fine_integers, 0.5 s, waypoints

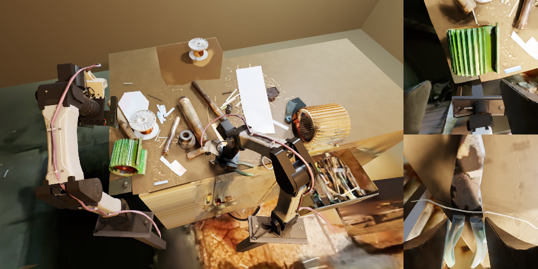R 264 -123 174, -2 23 -97, 99 -11 -5, 44. L 275 358 455, 45 0 -89, 1 -100 1, 87. Camera -149 -11 1064, 54 2 -84, 4 -100 0
26405,-12296,17426,-22062,-19555,-2031,4422,27455,35839,45510,30498,179,7315,8700

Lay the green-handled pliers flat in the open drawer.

15598,-12659,18490,-22067,-19291,-1878,0,27463,35837,45529,30493,184,7332,8700
